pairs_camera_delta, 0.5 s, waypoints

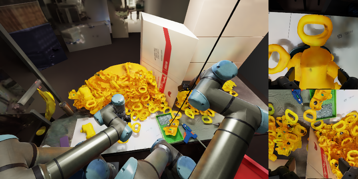R 332 5 698, 2 24 97, -100 4 1, 88. L -100 272 866, -2 69 72, -99 9 -12, 87. Camera 943, -2 -69 -73

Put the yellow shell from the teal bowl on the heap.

L: position x=-1 y=+20 z=+21 grip=+1
